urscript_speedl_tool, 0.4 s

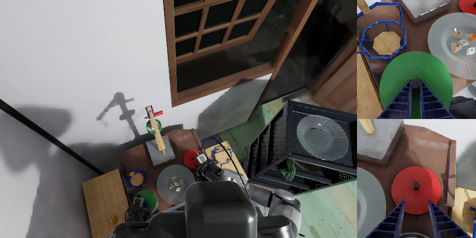R 102 1267 357, -43 69 58, 79 -1 61, 41. L -204 1233 128, 9 71 70, 99 0 -13, 15. Camera 1342, -1 89 46, 100 1 0

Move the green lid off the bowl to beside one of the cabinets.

speedl(in_tool([0.000, 0.000, 0.000, 0.00, 0.00, 0.00]), a=5) # right
rq_move(152) # right
speedl(in_tool([0.011, 0.001, -0.012, -0.01, 0.00, 0.00]), a=5) # left
rq_move(255) # left
